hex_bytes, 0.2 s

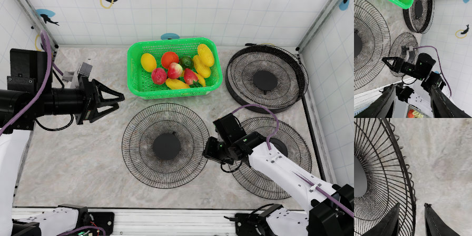R 114 797 228, -38 91 14, 89 40 -23, 25. L -147 499 275, 79 54 30, 49 -84 22, 35. Camera 857, 0 91 42, 100 0 0

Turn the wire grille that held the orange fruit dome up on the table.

800800800800800800FFF8008008008008008009B6
